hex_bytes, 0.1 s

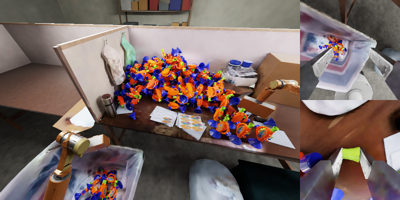R 695 584 483, 3 100 1, 68 -1 -73, 23. L -289 606 268, 4 96 29, 96 -12 25, 59. Base. Camera 600, 0 66 76, 100 0 0

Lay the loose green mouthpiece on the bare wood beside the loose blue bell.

7FA7F7748800800800FFF8008008008008008004D9800800800
